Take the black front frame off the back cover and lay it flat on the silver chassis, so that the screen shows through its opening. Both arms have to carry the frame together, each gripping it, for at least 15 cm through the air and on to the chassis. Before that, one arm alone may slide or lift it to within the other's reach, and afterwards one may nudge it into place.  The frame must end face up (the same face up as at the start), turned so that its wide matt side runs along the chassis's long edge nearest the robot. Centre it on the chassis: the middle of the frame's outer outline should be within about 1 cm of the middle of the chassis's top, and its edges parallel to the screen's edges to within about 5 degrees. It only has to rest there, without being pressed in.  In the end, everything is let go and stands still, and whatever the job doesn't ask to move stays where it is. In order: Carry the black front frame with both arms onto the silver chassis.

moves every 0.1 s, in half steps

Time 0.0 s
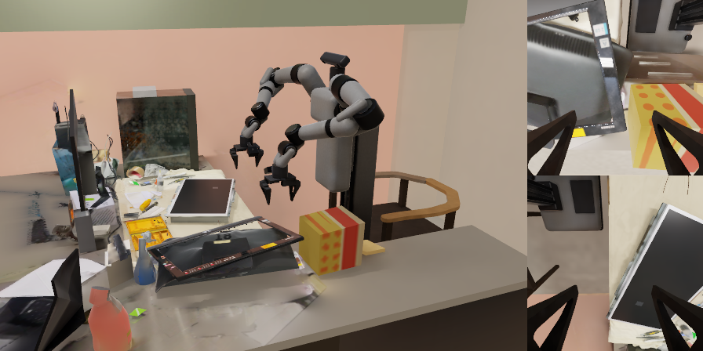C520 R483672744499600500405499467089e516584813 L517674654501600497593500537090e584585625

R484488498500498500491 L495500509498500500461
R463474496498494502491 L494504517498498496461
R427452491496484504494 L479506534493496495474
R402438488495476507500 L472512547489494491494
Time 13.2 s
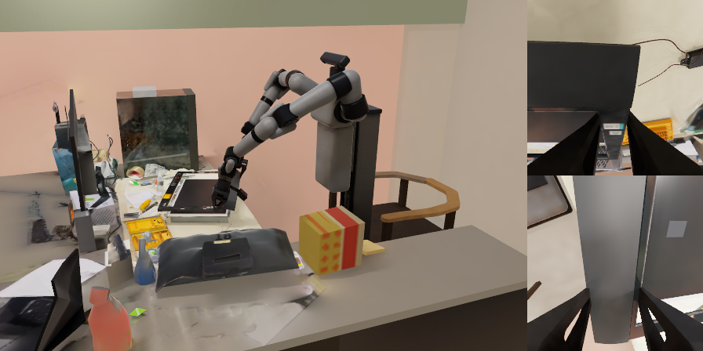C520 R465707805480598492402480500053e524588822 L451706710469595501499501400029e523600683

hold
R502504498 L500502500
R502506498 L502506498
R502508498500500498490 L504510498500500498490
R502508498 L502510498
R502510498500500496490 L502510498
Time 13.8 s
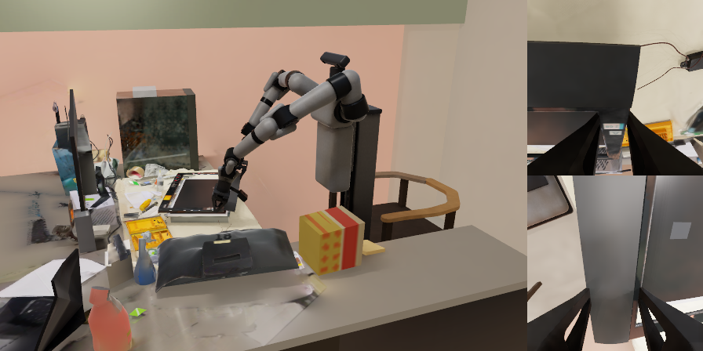C520 R465709804480598492402480500053e524589822 L451708710469595501499501400029e523601683

R502510498 L502512498500500496490
R504512500 L504512498
R502508502 L504508502
R500508500500500498490 L502510502500500496490
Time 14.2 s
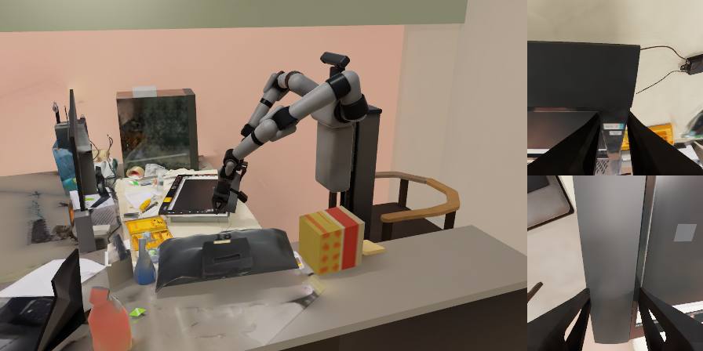C520 R465710804481598492402481500053e523590821 L451709710471596501499501400029e523603684

R500510502 L502512502
R502512502500500496490 L502512502
R500510502 L504512500500500496490
R502510502500500496490 L502512502
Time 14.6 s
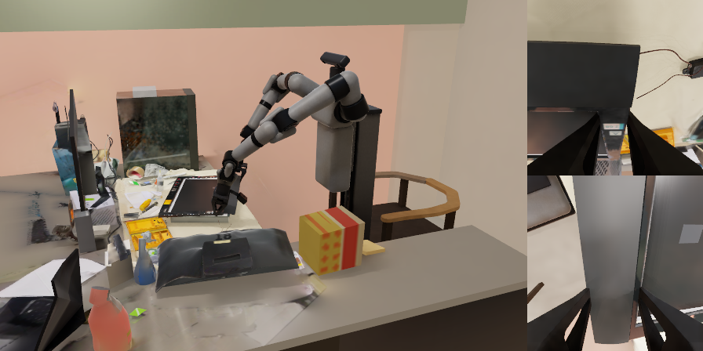C520 R465712804483598491402483500053e523592821 L451711710472596501500500400029e522605686

R502504504 L500504502
R504498502 L504498502
R506498501 L504498502
R506498499 L504500500
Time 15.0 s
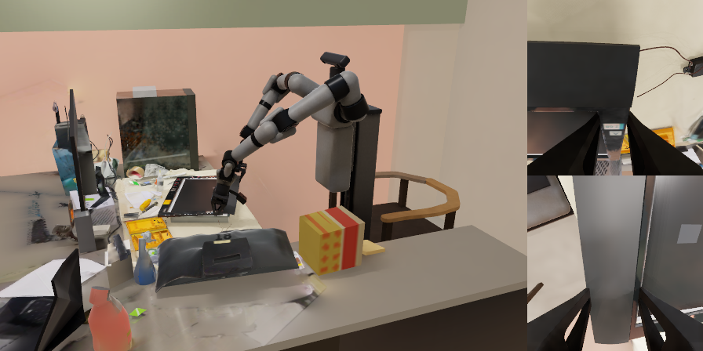C520 R464712804483598491402483500053e522592821 L451711710472596500499500400029e522605687

R504500502 L504500502
R504500502 L504500502
R504500502 L504500502
R506500501 L504500502
R504500502
R504500502
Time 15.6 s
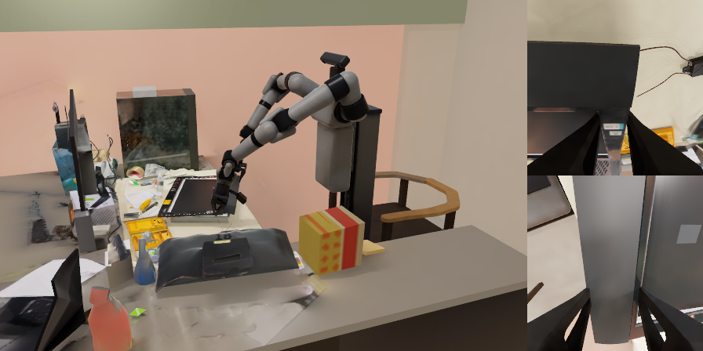C520 R464712804483598491401483500053e522592821 L451711709473596500500500400029e522605687

R504502502
R504502502
R504502502
R504502502
R504502502
hold
R504502502
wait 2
R502500500500500500514 L500500500500500500514
R502498500500500500512 L500498500500500500512
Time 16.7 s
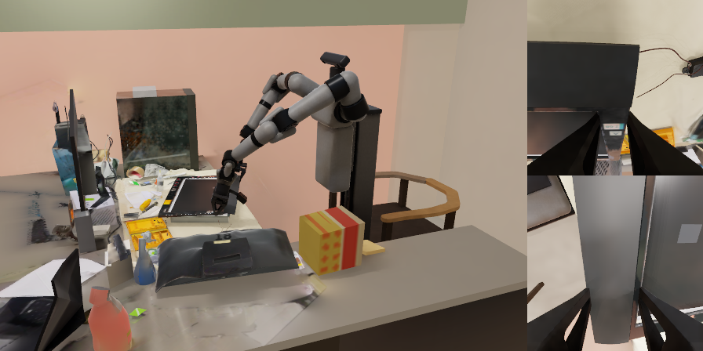C520 R466712804484598492401484500058e523591821 L451711709473596500499500400034e522604686

R500482500500500500512 L500482500500500500512
R483460496 L500468504
R480428498499500506516 L500438504500500502510
R480404502499502508516 L502418502500500502510
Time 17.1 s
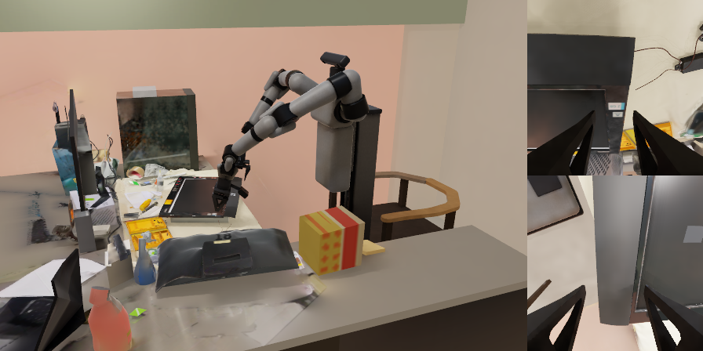C520 R469706804487599491401487499075e525586822 L453703711475597500498500400047e523597683

R487394511501502508509 L504406502500500504506
R495400515501502508500 L508410503
R501426514501502508500 L513436507
R499448510499500508500 L511458511
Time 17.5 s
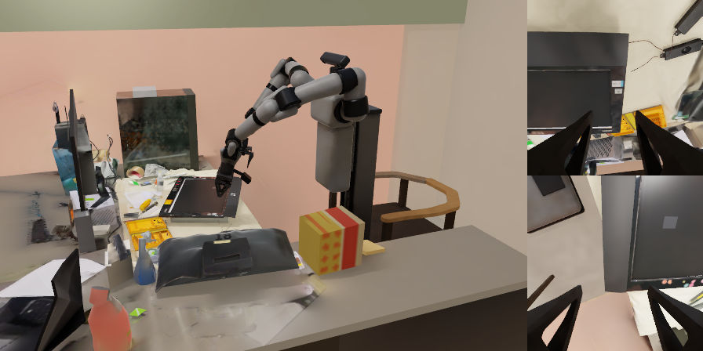C520 R472691807486599492401486500079e533574823 L456689711474596500498499400050e524584679

R490470499499500506500 L507482505
R483482494499500506500 L500492504
R479486490499498508500 L494496501
R479488492499500508500 L496498502
